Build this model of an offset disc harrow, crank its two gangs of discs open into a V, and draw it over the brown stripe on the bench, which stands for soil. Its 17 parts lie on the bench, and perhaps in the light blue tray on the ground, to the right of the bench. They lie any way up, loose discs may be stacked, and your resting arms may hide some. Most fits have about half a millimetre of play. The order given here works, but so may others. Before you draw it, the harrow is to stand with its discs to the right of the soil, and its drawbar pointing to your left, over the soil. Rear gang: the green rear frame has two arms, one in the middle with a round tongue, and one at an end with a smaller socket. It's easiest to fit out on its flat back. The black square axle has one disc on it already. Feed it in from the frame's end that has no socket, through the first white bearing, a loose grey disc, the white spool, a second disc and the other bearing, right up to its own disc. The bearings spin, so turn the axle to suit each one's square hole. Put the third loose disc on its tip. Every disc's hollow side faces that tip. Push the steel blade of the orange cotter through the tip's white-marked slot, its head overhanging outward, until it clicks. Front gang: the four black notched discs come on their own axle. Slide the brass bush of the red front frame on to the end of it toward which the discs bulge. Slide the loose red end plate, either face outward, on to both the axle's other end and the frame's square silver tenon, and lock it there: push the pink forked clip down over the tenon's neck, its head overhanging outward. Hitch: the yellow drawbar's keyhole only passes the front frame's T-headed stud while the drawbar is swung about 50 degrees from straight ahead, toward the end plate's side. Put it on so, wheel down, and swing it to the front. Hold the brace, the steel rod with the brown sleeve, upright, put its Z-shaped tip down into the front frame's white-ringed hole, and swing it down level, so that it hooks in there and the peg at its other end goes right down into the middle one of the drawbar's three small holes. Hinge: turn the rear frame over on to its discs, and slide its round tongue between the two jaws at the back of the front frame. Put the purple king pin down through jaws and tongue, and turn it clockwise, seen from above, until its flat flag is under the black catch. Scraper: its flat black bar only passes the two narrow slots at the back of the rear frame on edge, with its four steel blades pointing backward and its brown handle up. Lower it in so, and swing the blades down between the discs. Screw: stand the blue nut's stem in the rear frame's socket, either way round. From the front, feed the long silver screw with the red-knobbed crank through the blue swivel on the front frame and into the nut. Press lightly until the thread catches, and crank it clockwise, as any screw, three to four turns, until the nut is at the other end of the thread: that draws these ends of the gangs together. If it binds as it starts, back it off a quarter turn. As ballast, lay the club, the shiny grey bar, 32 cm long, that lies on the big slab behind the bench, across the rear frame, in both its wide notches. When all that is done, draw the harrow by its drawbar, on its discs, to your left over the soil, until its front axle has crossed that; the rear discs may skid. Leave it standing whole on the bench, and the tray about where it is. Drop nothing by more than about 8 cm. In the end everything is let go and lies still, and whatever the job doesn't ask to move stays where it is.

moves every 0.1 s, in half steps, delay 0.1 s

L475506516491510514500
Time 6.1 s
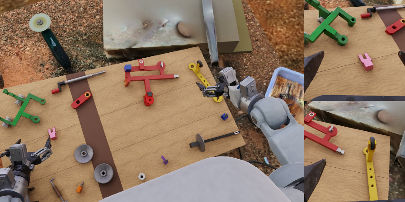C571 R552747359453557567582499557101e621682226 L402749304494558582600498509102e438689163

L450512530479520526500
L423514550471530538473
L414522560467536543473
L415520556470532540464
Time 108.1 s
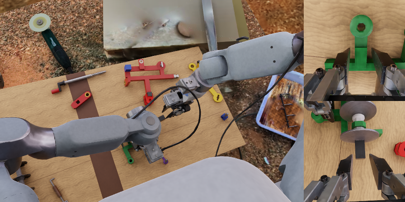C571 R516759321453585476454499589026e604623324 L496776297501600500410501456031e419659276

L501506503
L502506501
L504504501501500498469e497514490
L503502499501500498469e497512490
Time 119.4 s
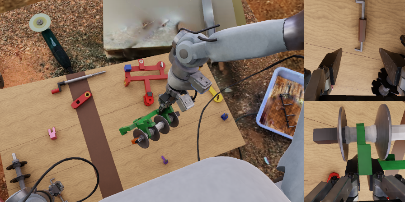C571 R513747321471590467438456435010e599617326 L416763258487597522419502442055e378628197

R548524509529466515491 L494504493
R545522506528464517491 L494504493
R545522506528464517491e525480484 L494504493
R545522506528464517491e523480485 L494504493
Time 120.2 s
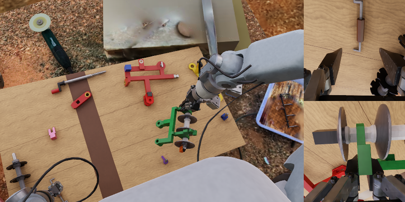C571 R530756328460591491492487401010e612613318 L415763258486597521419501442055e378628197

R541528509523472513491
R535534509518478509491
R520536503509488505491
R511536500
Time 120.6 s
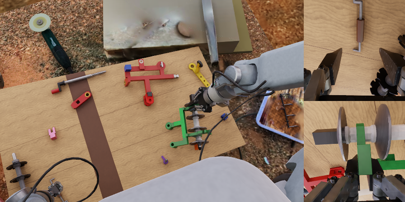C571 R536761330455589496509500400010e615615316 L415763258486597521419501442055e378628197

R503526499
R497514501
R497506501
R496502500
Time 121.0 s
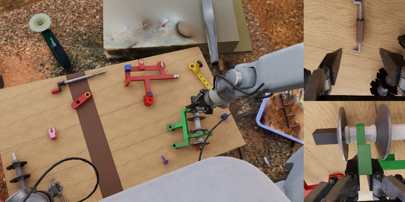C571 R537765330455589495509500400010e614618318 L415763257486597521419501442055e378628197

hold
Re506504496
Re506504496
hold
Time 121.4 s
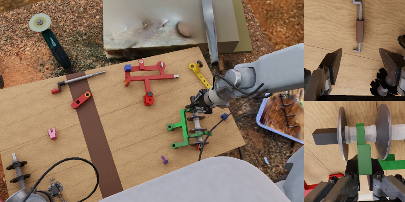C571 R536765330455589496509500400010e614618317 L415763257486597521419501442055e378628197

hold
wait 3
R500500500500500500514
R500500500500500500511
R501500498500500500509
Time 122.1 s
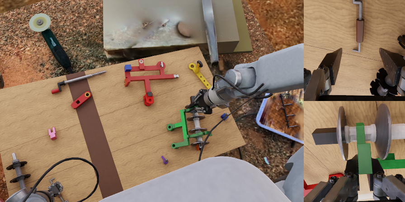C571 R536765330455589496509500400018e615618317 L415763257486597521419501442055e378628197

hold
hold
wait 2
R511486500
R522470500
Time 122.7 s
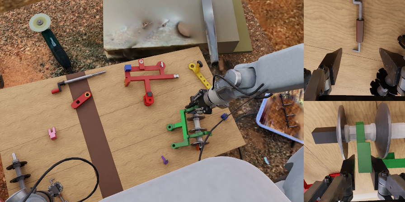C571 R537764330454589495510500400019e616617316 L415763257486597521419501442055e378628197

R523458502
R521456501
R511452506
R506450507500498500500
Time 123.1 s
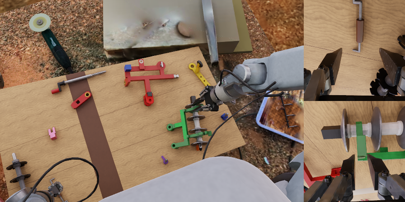C571 R541756330455589495509500400019e622613311 L415763257486597521419501442055e378628197

R503426516502494501500
R507404522500494500500
R512402560501484503506
R519412592501474503506e500476496
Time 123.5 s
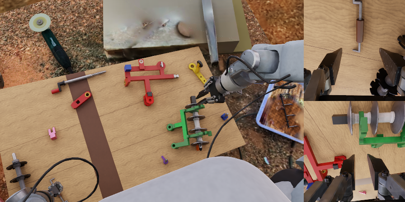C571 R542738334454588490518498402021e626606305 L415763257486597521419501442055e378628197

R536450633504468501520e459486542
R536480650503464503517
R546518650502464501521
R547534648504466501513
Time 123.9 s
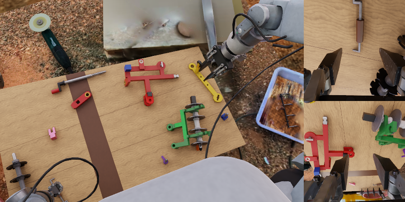C571 R546732355455587479541499409040e618605312 L415763257486597521419501442055e378628197

R541570613503476499514
R530600586503486497508
R522604544501492496505e449610528
R517590530e469600510
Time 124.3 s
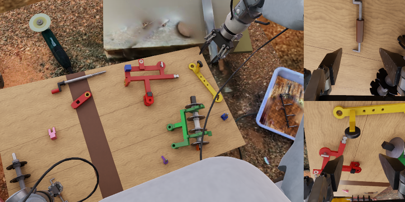C571 R552748374460587472557500418055e599622326 L415763257486597521419501442055e378628197

R505562521499500502500
R501546513
R502524511
R502508505
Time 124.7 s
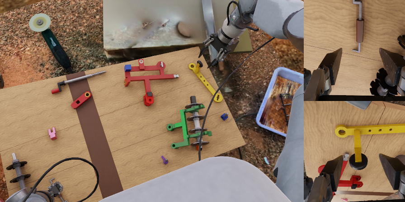C571 R553758376459587472557500418055e594634327 L415763257486597521419501442055e378628197

R499500504
R497500503
R496500500
R496500500
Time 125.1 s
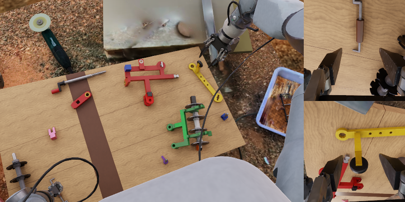C571 R553758377459587472557500418055e594635327 L415763257486597521419501442055e378628197

hold
hold
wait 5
R493520495500500500479
R489538494500500500479
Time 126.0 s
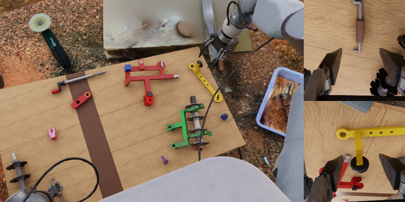C571 R553759377459587472557500418053e593635328 L415763257486597521419501442055e378628197

R491532495500500500484
R494526498500500500488
R493524502502500501491e500528494
R491526496500500500494e501530492
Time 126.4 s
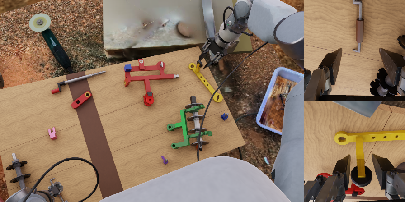C571 R551766375460587471558500419029e590640327 L415763257486597521419501442055e378628197

R492514499
R498512499
R496514499
R495516496
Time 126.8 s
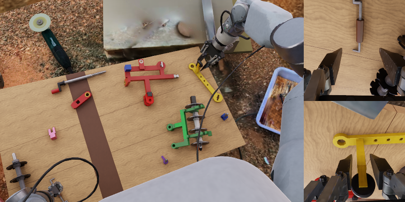C571 R549769375459587471557500418027e590644326 L415763257486597521419501442055e378628197

R494514498
R498508499e509514493
R498506499e512512492
R496504500
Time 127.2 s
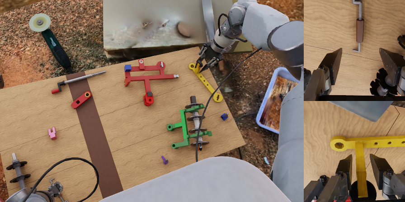C571 R549771374459587471558500418027e590647326 L415763257486597521419501442055e378628197

R500504500500502500473
R502502501501500498473
R501500503501500498482
R501500503500500500489
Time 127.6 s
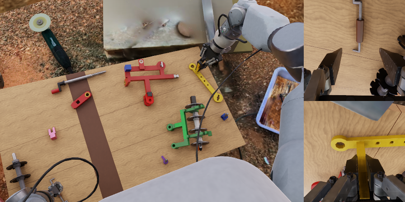C571 R548771374459587471557500418012e590647325 L415763257486597521419501442055e378628197

R501500503500500500489
R500500500500500500489
hold
hold
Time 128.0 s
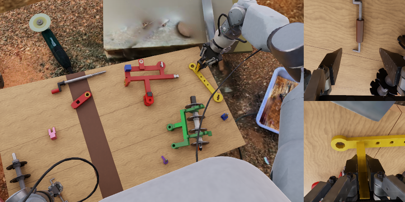C571 R548771374459587471557500418012e591646325 L415763257486597521419501442055e378628197

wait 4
R502478501
R500456500
R487424495499506508490
R474406484496508516490
R464384476492510522490e581450471
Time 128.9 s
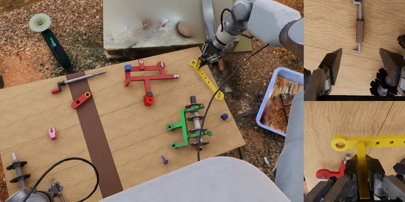C571 R548761374456585472555501416012e598639324 L415763257486597521419501442055e378628197

R455368471490512526490e583456461
R441368465486520533490
R431376455480524537490
R420422440471530545490
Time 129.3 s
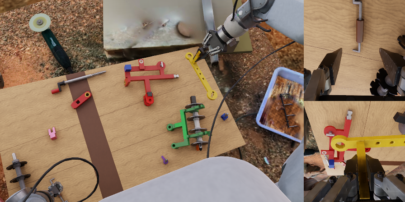C571 R539735368436572472542503409012e613631317 L415763257486597521419501442055e378628197

R411456435465538549490
R414492423458540544490e534554459
R415500425456540543490e527560461
R411500428452542542490
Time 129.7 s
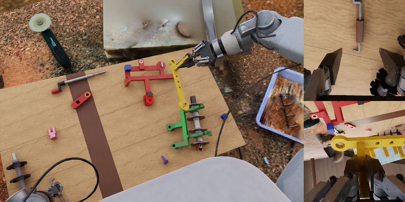C571 R519725356408535483513485402012e622638309 L415763257486597521419501442055e378628197

R414502427448540536490
R415500425445538533490
R412500427444538530490
R410498426440534529490e499560470
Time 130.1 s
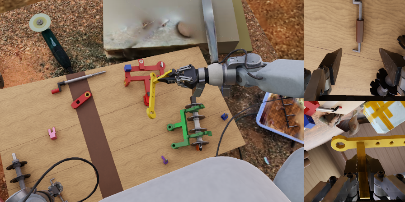C571 R505726346401512502493454411012e623647304 L415763257486597521419501442055e378628197

R410496426437532526490e496566466
R413494431436532523490
R415494430434530522490
R415494430431526519490
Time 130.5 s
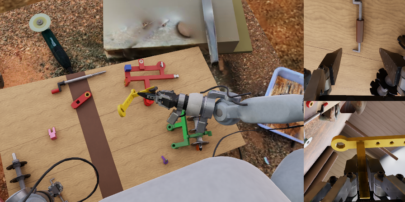C571 R486727333404501528484415450012e621660298 L415763257486597521419501442055e378628197

R415494430429524518490
R414490432430522516490e477566464
R416490432430520516490e476568457
R421488438428518516490
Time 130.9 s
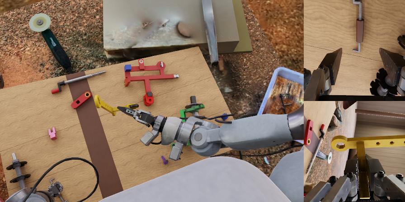C571 R470729320410510542490401501012e616672293 L415763257486597521419501442055e378628197

R418490439429516514490
R419488442429514514490
R420488440428512516490e456566452
R423492443429510514490e453566444
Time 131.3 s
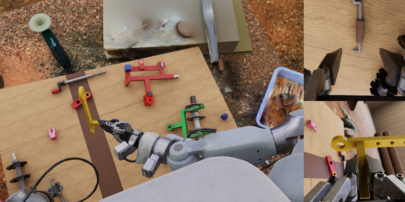C571 R454729307413525542500415552012e607684286 L415763257486597521419501442055e378628197

R423494443427510513490
R423506448429510514490
R423522448429510514490
R437574457438508511490
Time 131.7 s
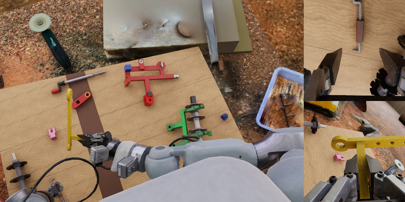C571 R438731293412537530511454588012e597695276 L415763257486597521419501442055e378628197

R448610468448506508490
R466644477459504502490
R472642483469504503490e451526454
R481630487474504501490e455522462
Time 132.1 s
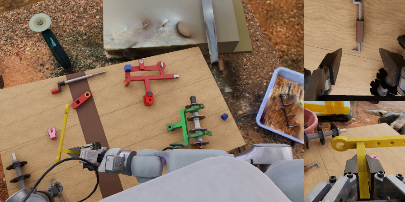C571 R428752286410538520515484598012e586702267 L415763257486597521419501442055e378628197

R486618486477504500490
R489588494485502501490
R495572496490502498490
R500554500494502498490
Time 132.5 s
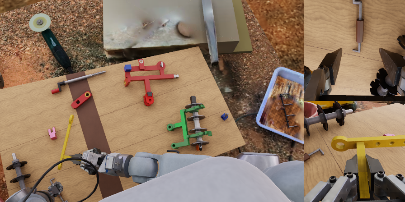C571 R426770284410540517517496599012e579705263 L415763257486597521419501442055e378628197

R499542502
R499528502
R499518502
R498506499e495498513
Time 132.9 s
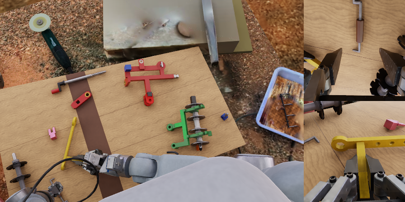C571 R426775284410540517517497598012e576705263 L415763257486597521419501442055e378628197

R500506500e499498515
R503506499
R503506499
R504506500
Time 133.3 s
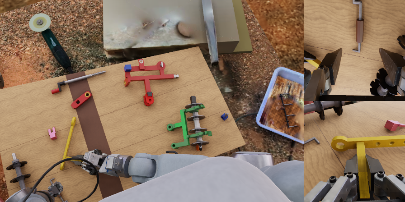C571 R425775284410540517517497599012e576705264 L415763257486597521419501442055e378630201

R504506500
R504506500
R503506499
R502506501
R502506501
R503506499
R503506499
R502506501
R502506501501500498514 L503502503491500514500
R503506499501500498511 L506502507481498527500
R518498496501500498509 L522500517478502530500
R534486494 L520500514477502532500
R544480491 L514502514481500527500
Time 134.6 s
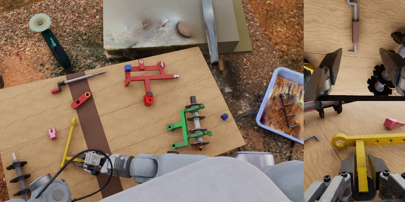C571 R429775284410541517517496598021e580704264 L416763258464593505422474443055e379638219

R542474490 L512504513486500520500
R542472490 L504504508494500511500
R542472490 L502502505
R524482494 Le502488518
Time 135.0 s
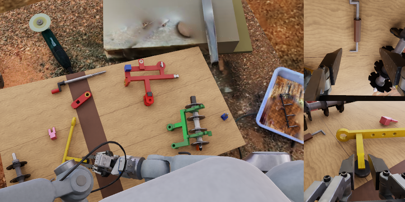C571 R437772282410541517517496599021e588703264 L418763259457590500425464445055e383645233

R507490498 Le502488518
R497494501
hold
hold
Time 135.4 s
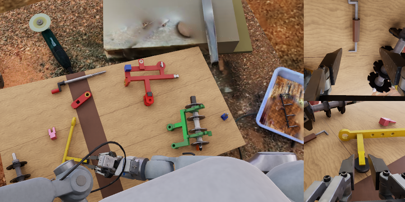C571 R439770281410541517517496599021e591702263 L417763259457590500425464445055e383644235

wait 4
L494522500501500498475
L489538500503502497475
L487530495500502500482
L486526491500500500487e502498511
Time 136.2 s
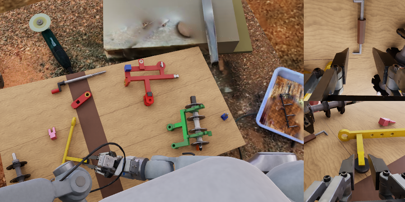C571 R439770281410541517517496599021e591702263 L417768260458591502424466445033e383644235

L491526496501500498490e503498514
L486524497500500500493
L491516501
L493514497
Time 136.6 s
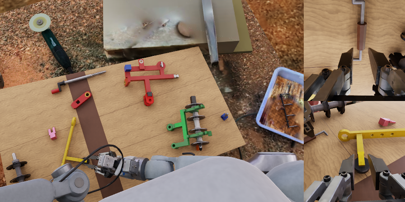C571 R439770281410541517517496599021e591702263 L415772260459591502424467445022e384644236

L494514498
L493516497e505498515
L493516497e504498517
L491508501
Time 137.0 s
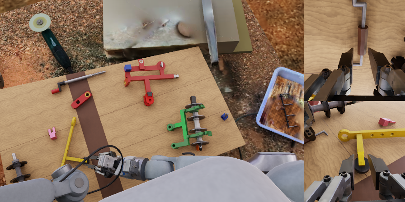C571 R439770281410541517517496599021e591702263 L414775259459591502424467445022e384645237

L494506500
L497506501
L498504499500500500478
L499504497500500500479
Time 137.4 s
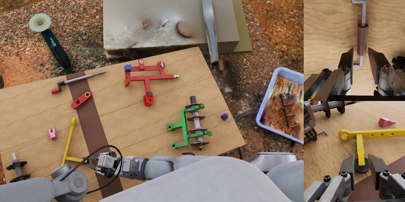C571 R439770281410541517517496599021e591702263 L413776260459591502424467445013e384645238

L499502497500500500488
L499502497500500500488
L499502497500500500488
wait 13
R519480513514496503500 L501480498
R538458525528492506500 L501458498
R563436538541488509500 L517434517503498486490
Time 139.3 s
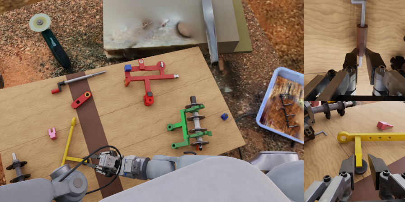C571 R442767283409538518515490598021e594700265 L413774259458591502424467444012e383643236

R571416544552484511500 L533422532506496472490
R579410547555482512508 L555416563515490454490
R577408546557482513508 L574418583520488441490
R573416544553482511509 L576424595521486437490
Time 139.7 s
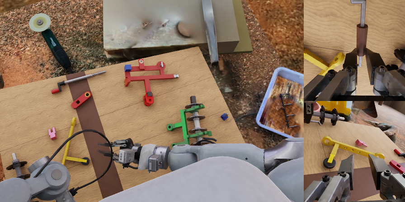C571 R458749294404522519506450586027e611689272 L424759268488599507421495438012e378631221

R570420541550484510505 L575432596522484436490
R559432537542488507505e549452512 L571436597522484436490
R550444532536490507500e538460506 L563438594520482435490
R541454526530490507500 L564440592520482435490
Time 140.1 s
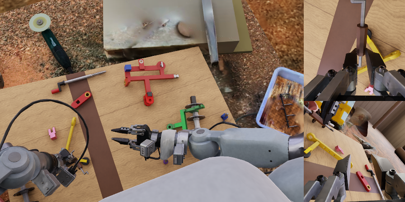C571 R470735301402510514502426567033e621678277 L443746286536591522438541433012e377626208

R538464525524492505500 L561444589519484437490e501522498
R519478518514496503500 L562450581516486440490e501532513
R506492507 L560454580515486442490
L550476566513488449490
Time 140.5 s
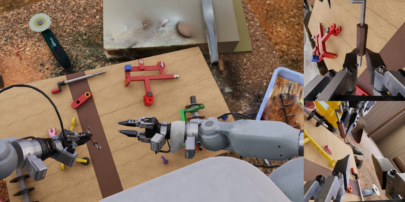C571 R475730305401506512502419558033e624674278 L458733304569562538472571436012e377631209

L541500551511490459490
L529514536507494470490
L521516525503496480490
L507510515501498492490
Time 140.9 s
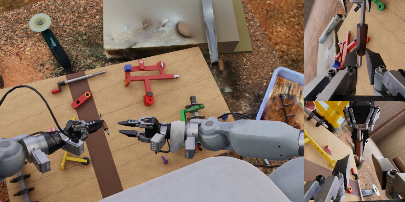C571 R475730305401506512502419558033e624674278 L464734311578543545492579439013e378637217

L502504505
L501496503
L504496501
L504496501
L504496501
L504496501
L504496501
L504496501
hold
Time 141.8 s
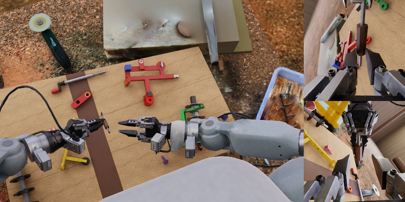C571 R475730305401506511502419558033e624674278 L465735312579541545494579439013e379639219

hold
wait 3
R482502502497502501494
R467502503497502503494
R463502503498502506495
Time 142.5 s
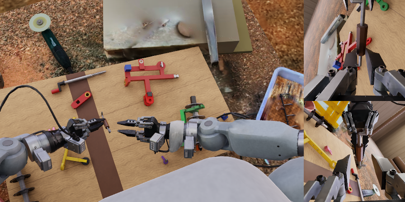C571 R472730305401505512503420559029e623676278 L465734313579541545494579439013e379639219

R472506507
R476506506
R481504506
R483504504
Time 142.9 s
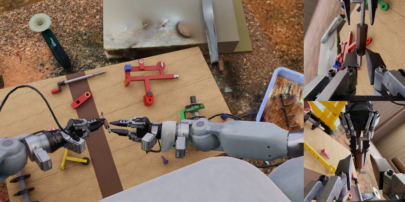C571 R467730306401504512504420560028e619680278 L465734313579541545494579439013e379639219

R484504503
R484504503500502500500
R489502502
R493502502
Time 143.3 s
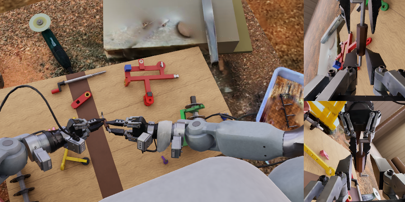C571 R464731306401504513505420560028e617681279 L465734313579541545494579439013e379639219

R492502504
R495502502500500500472
R497502501500500500472
R499504502500500500482
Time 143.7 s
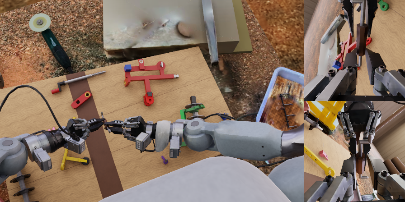C571 R463731306401504513505420560013e616682279 L465734313579541545494579439013e379639219

R499502502500502500488
R499502502500502500488
R499502502500502500488
hold
